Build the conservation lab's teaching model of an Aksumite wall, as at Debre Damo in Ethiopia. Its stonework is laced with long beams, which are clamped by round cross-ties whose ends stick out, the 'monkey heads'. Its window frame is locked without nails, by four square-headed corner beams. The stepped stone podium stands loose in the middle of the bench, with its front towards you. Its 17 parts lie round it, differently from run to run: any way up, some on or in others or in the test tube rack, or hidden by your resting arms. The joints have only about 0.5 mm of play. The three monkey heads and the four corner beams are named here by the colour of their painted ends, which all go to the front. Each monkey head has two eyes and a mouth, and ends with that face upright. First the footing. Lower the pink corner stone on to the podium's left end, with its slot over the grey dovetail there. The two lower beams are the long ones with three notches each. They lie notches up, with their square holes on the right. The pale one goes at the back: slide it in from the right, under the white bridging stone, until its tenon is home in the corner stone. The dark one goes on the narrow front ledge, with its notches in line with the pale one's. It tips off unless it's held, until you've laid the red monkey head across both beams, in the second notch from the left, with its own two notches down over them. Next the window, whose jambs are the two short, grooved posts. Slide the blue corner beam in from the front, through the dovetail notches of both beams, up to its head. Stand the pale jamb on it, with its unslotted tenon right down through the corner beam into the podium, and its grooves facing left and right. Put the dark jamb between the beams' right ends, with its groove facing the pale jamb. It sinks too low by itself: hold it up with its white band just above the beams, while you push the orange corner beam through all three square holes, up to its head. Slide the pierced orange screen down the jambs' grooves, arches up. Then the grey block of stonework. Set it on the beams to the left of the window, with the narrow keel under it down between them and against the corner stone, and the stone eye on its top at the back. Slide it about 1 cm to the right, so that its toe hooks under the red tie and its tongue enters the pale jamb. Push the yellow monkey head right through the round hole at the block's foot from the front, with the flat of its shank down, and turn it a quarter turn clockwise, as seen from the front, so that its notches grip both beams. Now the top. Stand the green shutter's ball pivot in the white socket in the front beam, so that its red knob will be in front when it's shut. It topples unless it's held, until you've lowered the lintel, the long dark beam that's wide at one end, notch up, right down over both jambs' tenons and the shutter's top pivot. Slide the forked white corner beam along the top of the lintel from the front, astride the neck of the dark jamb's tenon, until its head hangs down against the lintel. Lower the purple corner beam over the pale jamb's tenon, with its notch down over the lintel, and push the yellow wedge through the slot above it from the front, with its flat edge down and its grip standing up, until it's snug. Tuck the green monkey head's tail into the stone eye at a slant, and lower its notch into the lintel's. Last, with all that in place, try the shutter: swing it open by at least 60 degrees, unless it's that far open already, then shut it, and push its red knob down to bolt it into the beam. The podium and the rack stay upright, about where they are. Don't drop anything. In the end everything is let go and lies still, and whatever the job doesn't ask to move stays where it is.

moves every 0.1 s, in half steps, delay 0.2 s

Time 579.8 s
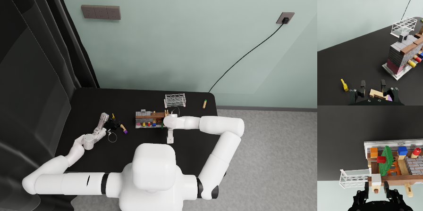C557 R525784407496586550400499494033e594691346 L437791405546543578586500449035e373727291

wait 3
R507502499496510511500 L506512495500486500500
R513504497493522523500 L513524490497470500500
R517506499491528527500 L527534479495466497500
R518506496491526527500 L531532478496466498500
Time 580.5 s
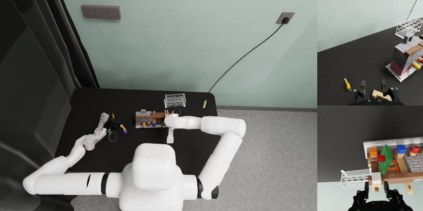C557 R526783407494587549400494499033e596692345 L436792406539543582590501456035e373729290

R516506498492526529500 L532532480496466498500
R518506496492526529500 L532530480496466495500
R518506496491526527500 L530528484496464495500
R519504498491526527500 L529528485496464495500
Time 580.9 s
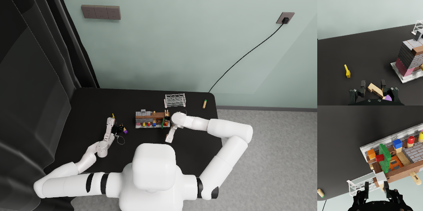C557 R530784406484588545406472521033e606697340 L440800402513545588599500485035e380747288

R519506498492526529500 L532528485498466497500
R519506498492526529500 L529530485498466497500
R518506496491526527500 L529532485498464497500
R519506498491526527500 L527532486498464497500
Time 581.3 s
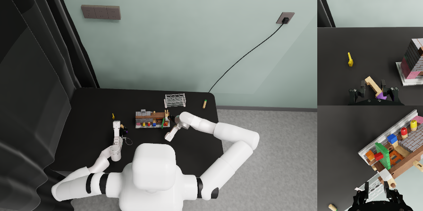C557 R534785405474586544419456539033e613702334 L444805399490546588599499512035e393765287

R519506498491526527500 L529532485495464497500
R519506498491528527500 L527532486495464497500e620568487
R518506496491528527500 L529532488498464497500e629560482
R518506496491526527500 L522540480495462497500
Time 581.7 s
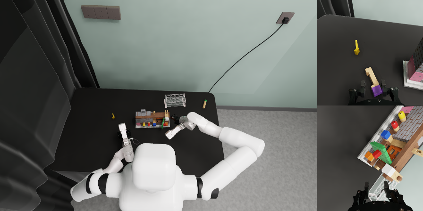C557 R537785405466583544436446554033e619706329 L448810397470547583594499535035e409778288

R519506498494526528500e527534463 L524538481495462497500
R520506500494526528500e524532463 L524532486496464498500e657522473
R519508495491526527500 L516528485495478497500e615508468
R520506497491526527500 L507522487495492497500
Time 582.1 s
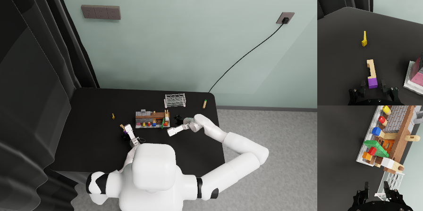C557 R540786405458578547459438567033e624711322 L451815395449548571581499558035e432787286

R520506497491526527500 L496506495
R520508497491528527500
R520508497491526527500 Le526498482
R520508497490526526500 Le530496479
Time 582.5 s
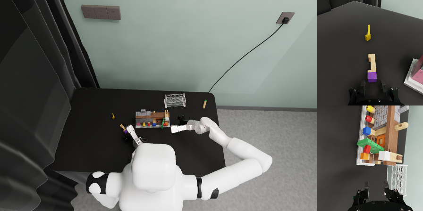C557 R543787404452572551486437576033e628715315 L453818393445550567577500563035e445788282

R522508498491526527500 L501508492
R519506498493526526500
R519508495491526527500
R519508495491526527500
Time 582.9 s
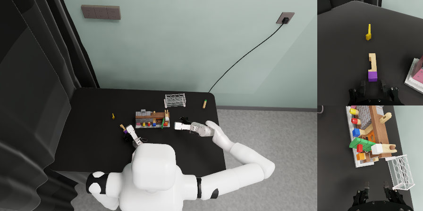C557 R547788404448564557517443580033e630718309 L453818393445551567577500564035e448787280

R520508497490526526500 Le520498490
R519508495490526526500 Le520498490
R518506496493526526500
R519508495493526526500
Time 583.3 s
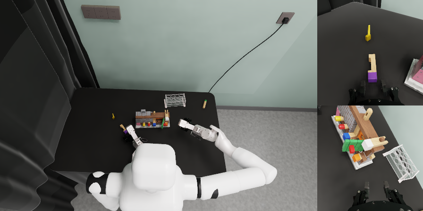C557 R551788404447558562539452579033e631719304 L453818393445550567577500564035e449787279

R519510495491524527500
R521512494491524527500
R522512495490526526500
R521512494490526526500
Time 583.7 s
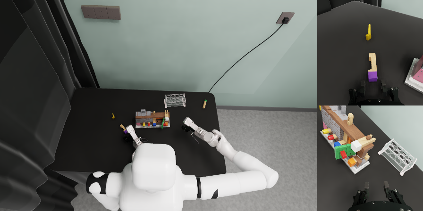C557 R554788404448550570564469570033e632720300 L453818393445550567577500564035e450787279

R517510492491522525500
R517512492492520522500
R513510494494516518500
R511510494494516518500
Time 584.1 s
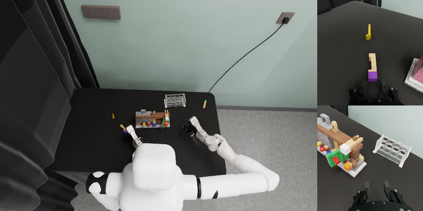C557 R558789403452545576579486559033e633721298 L453818393445550567577500564035e450787279

R513510494492520519500
R511510494492516516500
R505506496496506508500
R503504498
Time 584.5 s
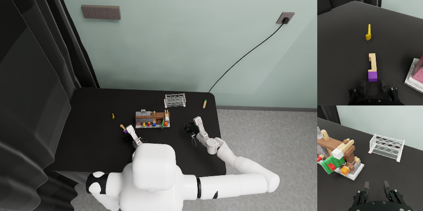C557 R560790403455542579586497550033e633721297 L453818393445550567577500564035e450787279

R502504499
R502504499
R502504499
R502504499
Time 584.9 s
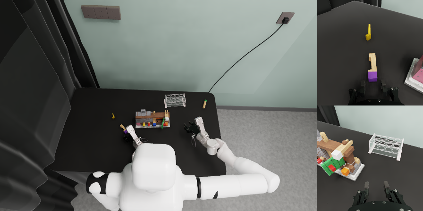C557 R560790402455542579587500549033e633721296 L453818393445550567577500564035e450787279

R502504499
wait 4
L493508511
L486514518
L485512517
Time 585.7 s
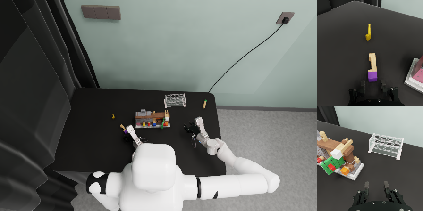C557 R561791402456542579587500549033e633721296 L453819393445550567577500563035e450787279

L487508516
L488508514
L488508514
L492504509
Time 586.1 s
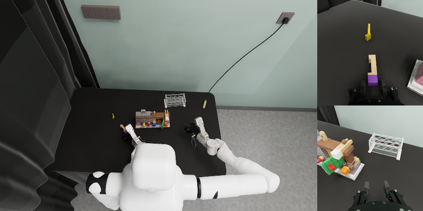C557 R561791402456542579587500549033e633721296 L451821396445551567577500563035e450787281

L492504509
L490506510
L489508511
L493504508
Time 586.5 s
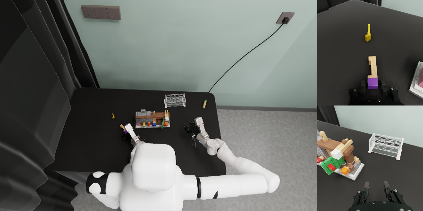C557 R561791402456542579587500549033e633721296 L449822397445551567577500563035e449788282

L497500505500500500464
L498500504500500500464
L497500502500500500477
L498500501500500500479
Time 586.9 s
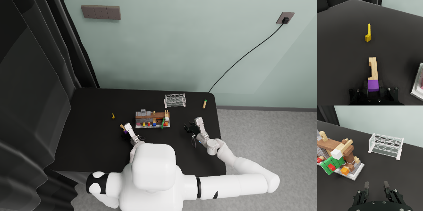C557 R561791402456542579587500549033e633721296 L448823398445551567577500564023e449788283

L498500501500500500479
L498500501500500500479
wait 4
L500480497
L501458494
L509438493504504492490
L519430492505508483490
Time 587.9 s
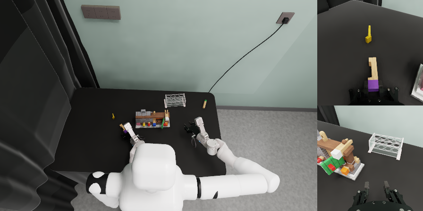C557 R561791402456542579587500549033e633721296 L448820399445551566577500564022e449788282

L526418495506514475490
L530410499508516468490
L528412503510516467490
L529420505510514467490
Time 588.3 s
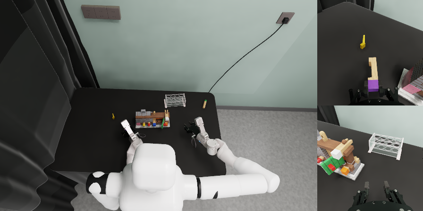C557 R561791402456542579587500549033e633721296 L452805398458556572581488557022e449787280

L529432511510514467490
L528442516510514464490e493502513
L526450517510512467490e482504516
L525450521512512470490
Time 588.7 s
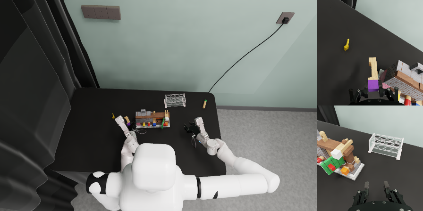C557 R561791402456542579587500549033e633721296 L461790400485559579581461545022e450787279

L532454518512512467490
L531458514511510466490e477502510
L539460510511510466490e465502510
L536460510514510469490
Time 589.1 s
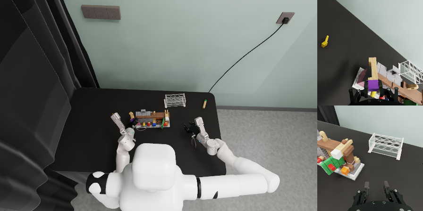C557 R561791402456542579587500549033e633721296 L467782403504555584574442535022e449787281

L540462509512510467490
L539466507511508466490e474500500
L543468509510506464490e466500502
L541474511511506469490
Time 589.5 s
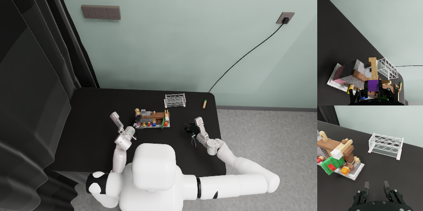C557 R561791402456542579587500549033e633721296 L476774405523544587559423523022e445788282

L546480513512506467490
L546488510513506464490e483498491
L549506507510504464490e476498489
L551520506510504467490
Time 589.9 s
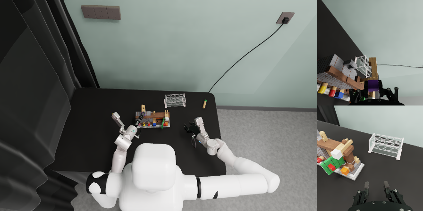C557 R561791402456542579587500549033e633721296 L485767408536527589538408513022e442788281

L557532504507504467490
L551536503505502471490e498498491
L538532500504500479490e484500500
L528530501504500486490
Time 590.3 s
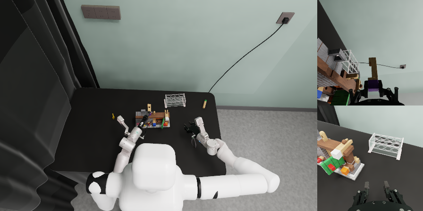C557 R561791402456542579587500549033e633721296 L495769410543510590514401504022e441787278

L524524501503502488490
L520524500501500489490
L517518499501500492490e485500510
L514516499501500494490e476500514
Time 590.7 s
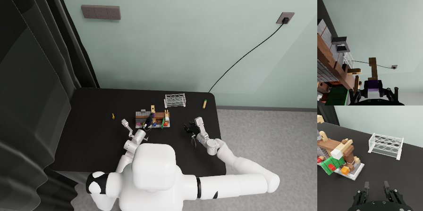C557 R561791402456542579587500549033e633721296 L501774410544501590503400500022e439787279

L507512499
L503514500
L500516500
L500518500
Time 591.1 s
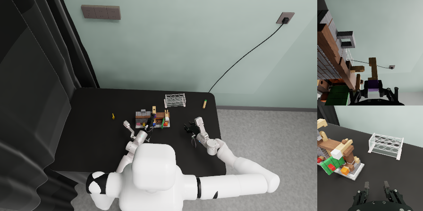C557 R561791402456542579587500549033e633721296 L502777410544499590500400499022e437787280

L502512499e481498508
L502508499e482498509
hold
hold
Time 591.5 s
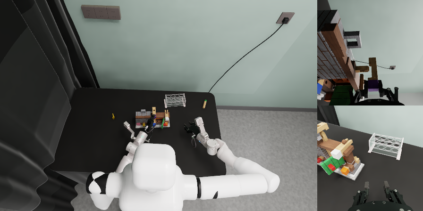C557 R561791402456542579587500549033e633721296 L502779410544500590500400500022e436787280

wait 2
L500504500499500498509
L500508500
L500512500
L500514500
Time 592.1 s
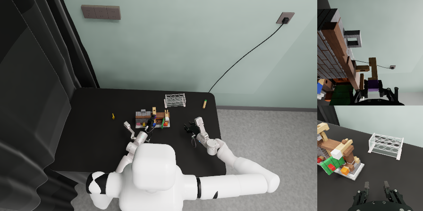C557 R561791402456542579587500549033e633721296 L503780410544500590500400500022e435787281

L500514500
L500514500e488498504
L499510498e488498504
hold
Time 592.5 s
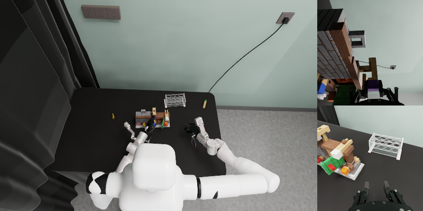C557 R561791402456542579587500549033e633721296 L503782410544500590499400500022e434787281

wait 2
L500502500
L502506499
L500510497
L500512497
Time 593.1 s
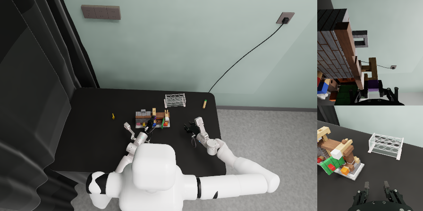C557 R561791402456542579587500549033e633721296 L502783410544500590500400500022e433787281

L500512497
L500512497
L500512497
L500512497
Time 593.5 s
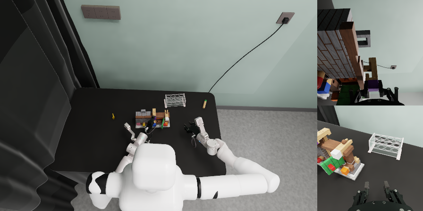C557 R561791402456542579587500549033e633721296 L502784410544499590499400500022e433787281

L500512497
L500512497
L502512499
L502512499e491500505
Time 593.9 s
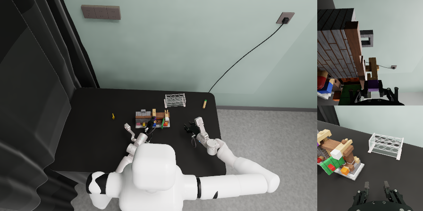C557 R561791402456542579587500549033e633721296 L503786410544499590499400499022e433787281

L500510500e491500505
L500510500
L501508502
L500506503
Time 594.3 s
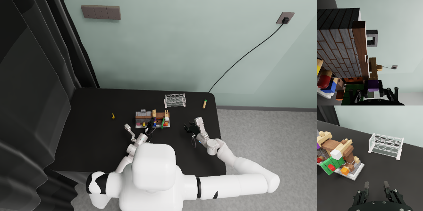C557 R561791402456542579587500549033e633721296 L503788410544500590499400500022e432787281

L501504502
L501504502
L500506500
L500504500
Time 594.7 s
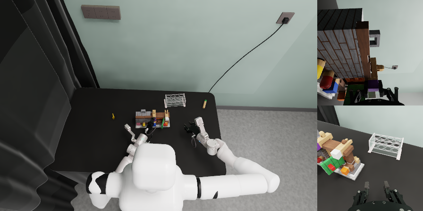C557 R561791402456542579587500549033e633721296 L502789410544500590500400500022e432787282

hold
hold
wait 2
L502502499500502500514
L502502499500502500511
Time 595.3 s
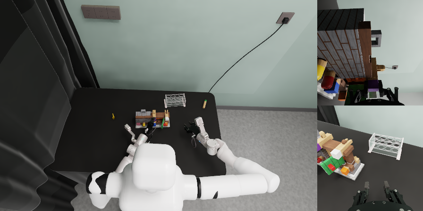C557 R561791402456542579587500549033e633721296 L502789410544500590500400500022e432787282

L498500501501500502507
hold
hold
hold
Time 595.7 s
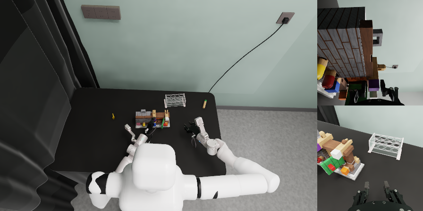C557 R561791402456542579587500549033e633721296 L503790410545500589500400500033e432787282

L494500489
L491500482
L490502477
L493502485
L496500488
L494500487
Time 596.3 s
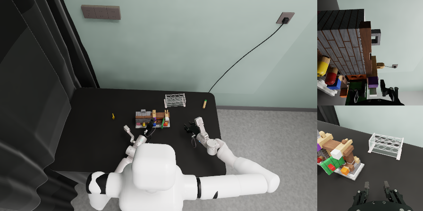C557 R561791402456542579587500549033e633721296 L501790407545500589500400499033e430786279

L493500485
L493502485
L493500485
L494500489
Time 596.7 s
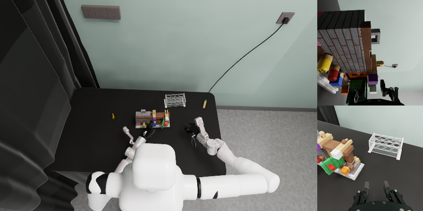C557 R561791402456542579587500549033e633721296 L500789405545500589500400499033e429785277

L496500495
hold
hold
hold
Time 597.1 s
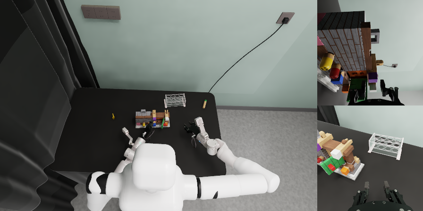C557 R561791402456542579587500549033e633721296 L499790404545500589500400499033e428785276

L472476497500502516486
L442452497500502533486
L430444499504502538490
L436454500503504536500
L457472501501504524500
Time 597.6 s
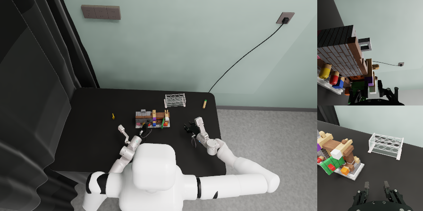C557 R561791402456542579587500549033e633721296 L490783403545508589518402500020e419782276

L454480506503504526500
L441488509502504534500
L428490516504502540500
L430500517502504542500
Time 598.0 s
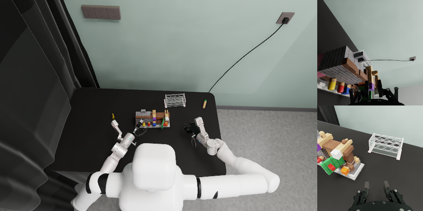C557 R561791402456542579587500549033e633721296 L481780404545516588536407499019e410778278

L431508519501504540500
L431510522502504542500
L457508513501502524500
L456510515501502524500
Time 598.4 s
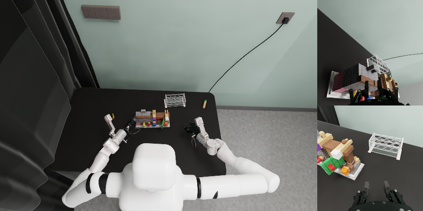C557 R561791402456542579587500549033e633721296 L467781407541528587560420497019e399771281

L442516517500502533500
L426516523502502542500
L428516521502504542500
L428520521501504540500
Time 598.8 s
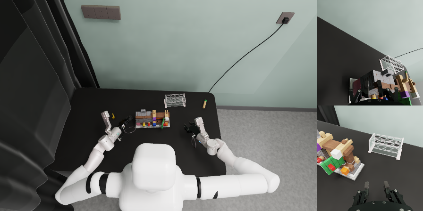C557 R561791402456542579587500549033e633721296 L457783410536535587576435495019e392765284

L427522524501502540500
L454514516501500524500
L461522515499502521500
L451536518499502528500
